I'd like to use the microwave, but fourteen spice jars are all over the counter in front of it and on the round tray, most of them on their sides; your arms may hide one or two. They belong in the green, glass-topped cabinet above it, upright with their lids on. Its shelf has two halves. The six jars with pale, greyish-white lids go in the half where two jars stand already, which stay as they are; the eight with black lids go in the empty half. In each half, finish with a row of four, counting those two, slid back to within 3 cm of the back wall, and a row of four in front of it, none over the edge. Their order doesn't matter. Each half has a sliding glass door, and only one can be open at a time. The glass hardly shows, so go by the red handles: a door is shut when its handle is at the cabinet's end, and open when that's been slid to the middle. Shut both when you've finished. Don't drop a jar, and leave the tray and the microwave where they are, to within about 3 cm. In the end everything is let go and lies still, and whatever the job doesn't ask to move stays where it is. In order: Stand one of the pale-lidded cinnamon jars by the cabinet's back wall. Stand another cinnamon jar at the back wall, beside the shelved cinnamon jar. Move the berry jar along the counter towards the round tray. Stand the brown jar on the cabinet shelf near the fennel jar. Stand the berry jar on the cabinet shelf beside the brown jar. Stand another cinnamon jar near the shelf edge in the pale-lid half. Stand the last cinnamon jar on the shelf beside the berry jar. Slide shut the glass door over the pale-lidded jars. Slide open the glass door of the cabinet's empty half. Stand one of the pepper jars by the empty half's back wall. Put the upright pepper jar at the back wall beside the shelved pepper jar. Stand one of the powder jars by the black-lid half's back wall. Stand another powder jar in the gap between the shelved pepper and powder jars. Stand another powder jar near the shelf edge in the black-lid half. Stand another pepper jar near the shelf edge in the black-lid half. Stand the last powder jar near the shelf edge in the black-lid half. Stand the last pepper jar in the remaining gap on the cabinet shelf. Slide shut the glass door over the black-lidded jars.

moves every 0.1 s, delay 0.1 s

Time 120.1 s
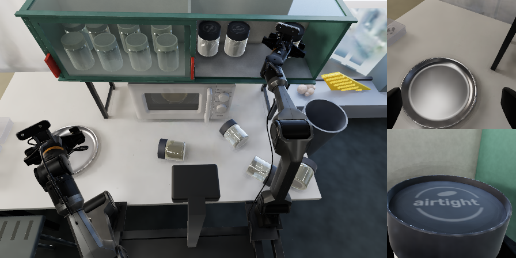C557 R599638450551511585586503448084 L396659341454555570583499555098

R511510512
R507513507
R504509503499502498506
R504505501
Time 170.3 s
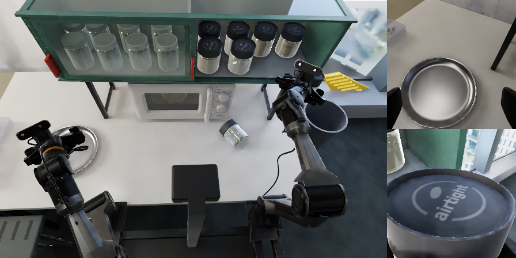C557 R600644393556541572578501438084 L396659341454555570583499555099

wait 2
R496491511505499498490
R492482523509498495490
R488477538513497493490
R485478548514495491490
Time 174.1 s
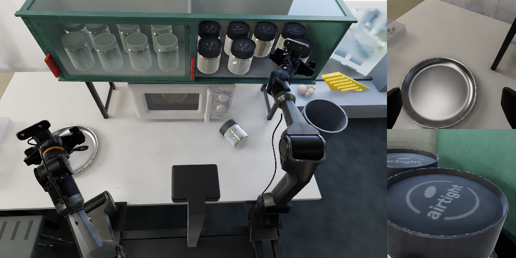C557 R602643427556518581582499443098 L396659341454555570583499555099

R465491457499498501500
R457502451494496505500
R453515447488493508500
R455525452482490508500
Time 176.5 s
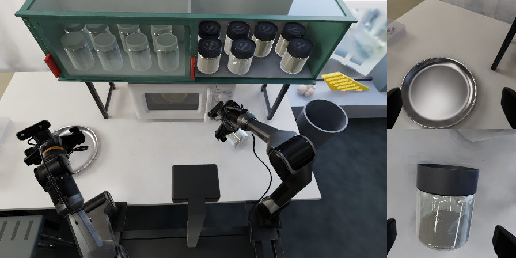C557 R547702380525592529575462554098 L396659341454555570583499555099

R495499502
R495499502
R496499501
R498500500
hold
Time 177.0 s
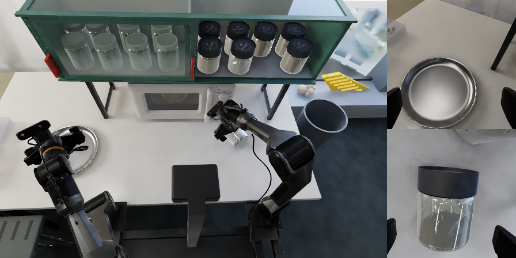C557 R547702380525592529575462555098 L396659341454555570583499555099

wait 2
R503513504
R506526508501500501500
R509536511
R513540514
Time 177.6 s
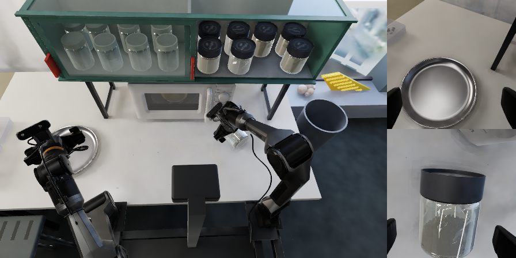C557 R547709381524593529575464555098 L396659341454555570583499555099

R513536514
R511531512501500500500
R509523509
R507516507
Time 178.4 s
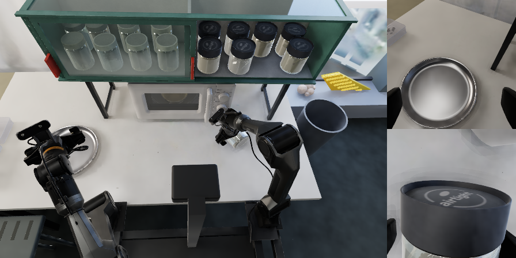C557 R550721386523593529576464555098 L396659341454555570583499555099

R504502500
R505502501500500500460
R504501501500500500460
R502501500500500500460
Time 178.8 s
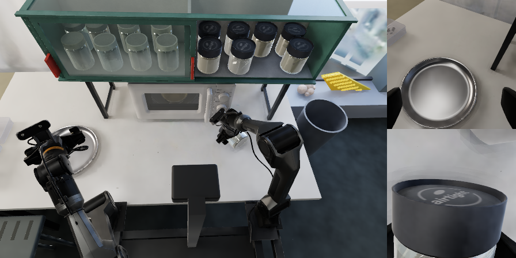C557 R551722386523593529576464554084 L396659341454555570583499555099

R500501499500500500460
R500494500500500500460
R500486500
R502470500503500502490
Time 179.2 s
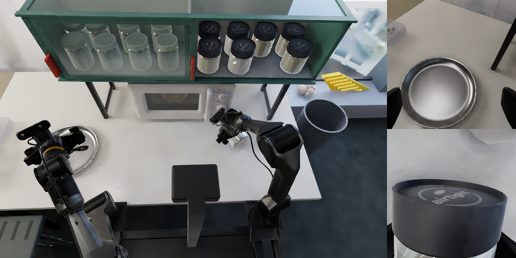C557 R551722386523593529576464554084 L396659341454555570583499555099

R502455500506500504490
R506437501515503511490
R508428501521504516490
R511426500526505519490
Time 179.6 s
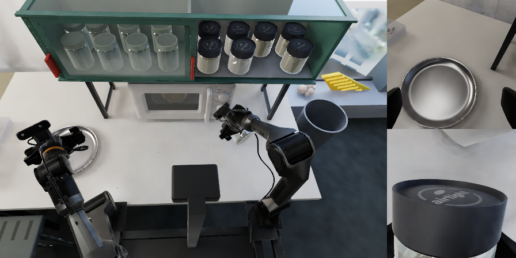C557 R554706386516590539580465548084 L396659341454555570583499555099

R510427501529505520490
R509429502531505519490
R509429503532505519490
R509433504531504517490
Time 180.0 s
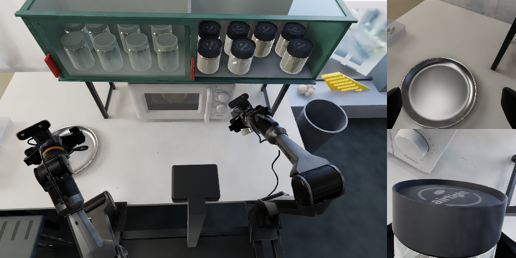C557 R558685386502576565590470532084 L396659341454555570583499555099

R508436504530504515490
R509433506532504514490
R511429508534504514490
R512427511534504514490
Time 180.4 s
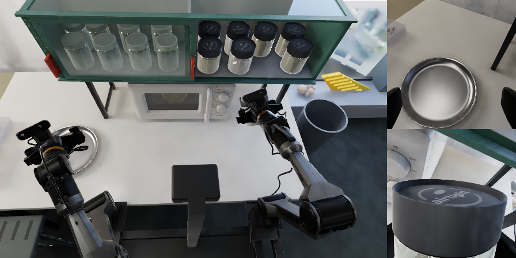C557 R562668388496552585596477518084 L396659341454555570583499555099

R512428513533504513490
R506447509523502510490
R501466504514501506490
R499479500507500503490
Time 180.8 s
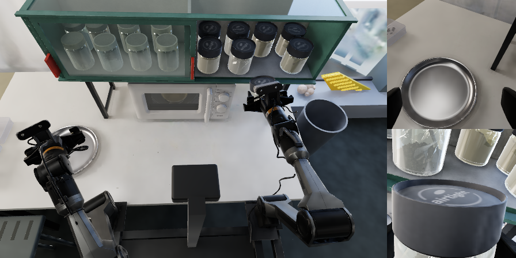C557 R565654392495530595598484510084 L396659341454555570583499555099

R499483499505500502490
R499483499505500502490
R499483499505500501490
R499485499505499501490
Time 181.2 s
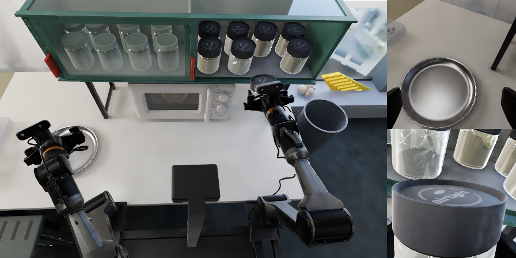C557 R565653392495529596599486509084 L396659341454555570583499555099

R499488500504499501490
R499493500
R499496500
hold
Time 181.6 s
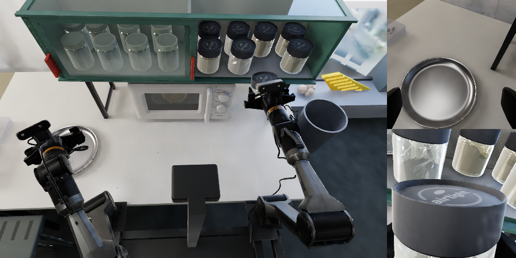C557 R565650392494526596599486509084 L396659341454555570583499555099

hold
hold
hold
R505486507507501503490
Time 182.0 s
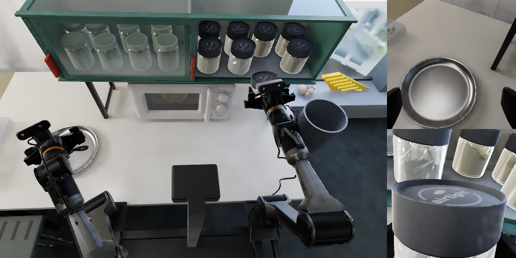C557 R565650392494525597599486509084 L396659341454555570583499555099

R510472514513503505490
R515462524520503508490
R517462532522503509490
R517475541519503509490
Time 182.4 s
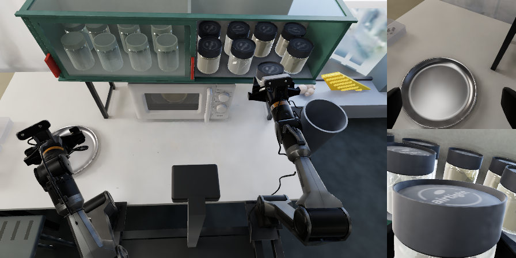C557 R569638398497506600600491504084 L396659341454555570583499555099

R516486547516502508490
R513498547510501506490
R510505545506501504490
R505507544502500503490
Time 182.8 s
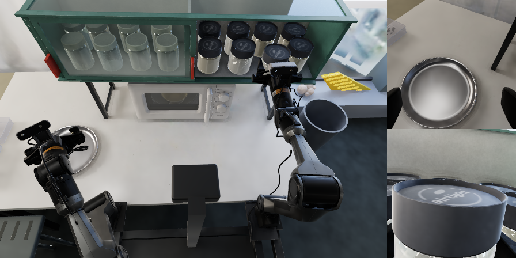C557 R573635414499491600600498501084 L396659341454555570583499555099

R502507543
R501509536
R500512529
R498514519
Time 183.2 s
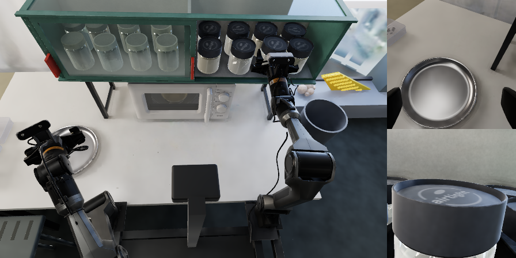C557 R574637426500491600600501501084 L396659341454555570583499555099

R497514511
R497511506500499500505
R497507504
R496507503
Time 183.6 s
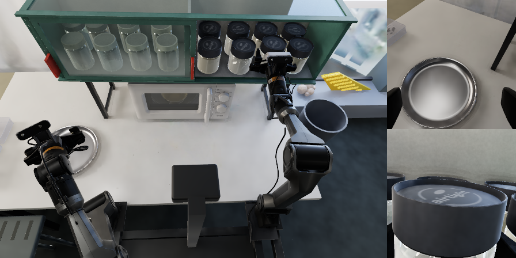C557 R574638428500489599600501500084 L396659341454555570583499555099

R496508502
R496508502
R497508502498499500514
R497508502
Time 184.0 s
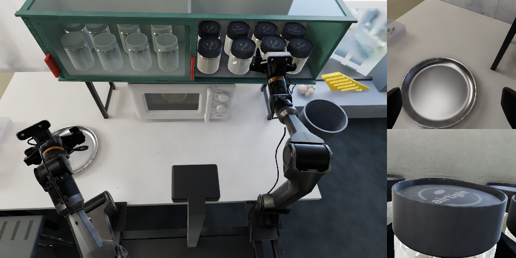C557 R574639428500489599600501501089 L396659341454555570583499555099

R498507501498500500509
R499508501
R499508501
R500507501
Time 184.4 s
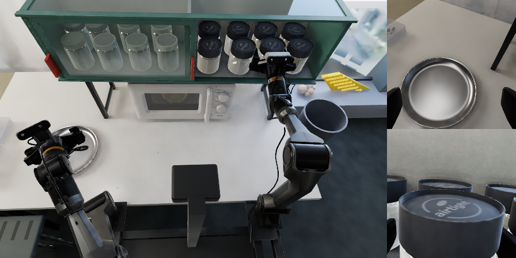C557 R574638428499489599600500501098 L396659341454555570583499555099

R501506501
R501504501
R500503501
hold
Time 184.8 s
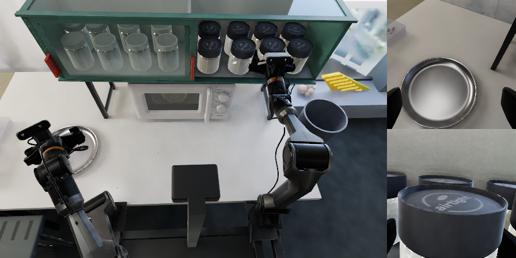C557 R574640429499490600600500501098 L396659341454555570583499555099

hold
hold
hold
R500499487
R500499474
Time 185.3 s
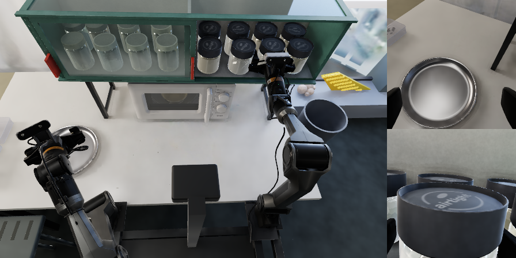C557 R574641428500491600600501500098 L396659341454555570583499555099

R498496461499500500500
R495490455
R482489456496495502500
R469490460491492503500
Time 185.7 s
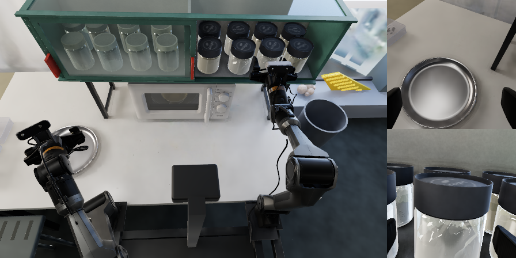C557 R573641415499494600600501501098 L396659341454555570583499555099

R450492466484488504500
R437495470479486503500
R430495474477487501500
R428493476477489500500
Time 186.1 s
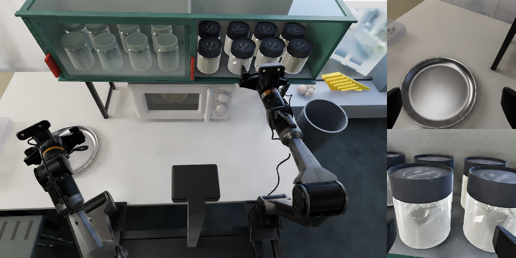C557 R552640404482517597598507517098 L396659341454555570583499555099

R431491478480495498500
R436491480483500496500
R440494483487505496500
R442496485490508496500
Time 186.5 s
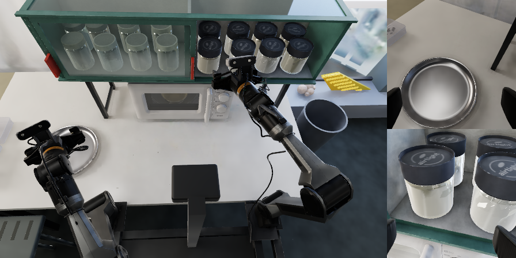C557 R527637396477538590597506522098 L396659341454555570583499555099

R445494486496513496500
R448492487500515497500
R458491489504516498500
R467491491507516499500
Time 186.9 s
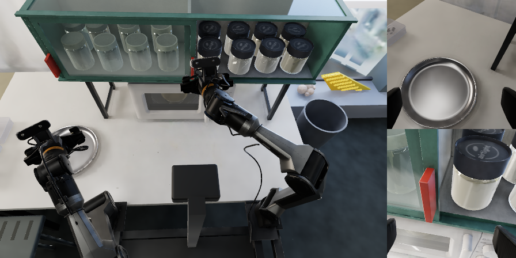C557 R506637390489543590599501511098 L396659341454555570583499555099

R484491495506511500500
R497491499505507500500
R504491502503504501500
R505491502503503501500
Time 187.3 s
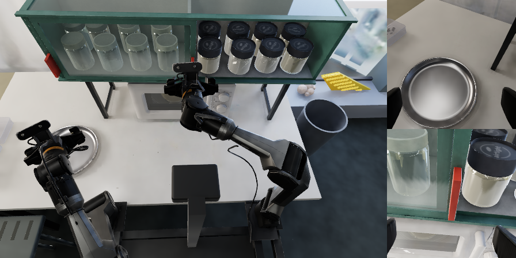C557 R501637388497540592600499503098 L396659341454555570583499555099

R504493502503502501500
R504493502502502501500
R503495501
R502496501
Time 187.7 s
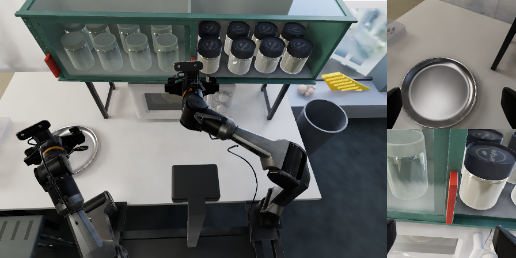C557 R501636388498539592600500502098 L396659341454555570583499555099

R501498501
hold
hold
hold
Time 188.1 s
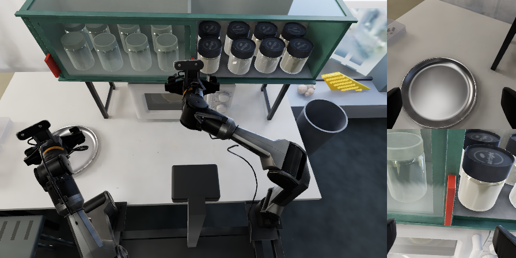C557 R502635389498538592600500502098 L396659341454555570583499555099

hold
R501504511500500500460
R502508522500500500460
R502512531501500500460
R500513533501499500465
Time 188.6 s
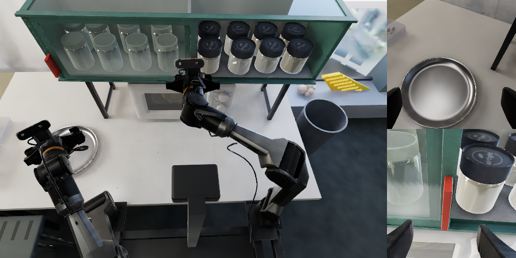C557 R503637394500538592600500500051 L396659341454555570583499555099

R498511528500498500478
R498508522500498501493
R498503513
R497501506
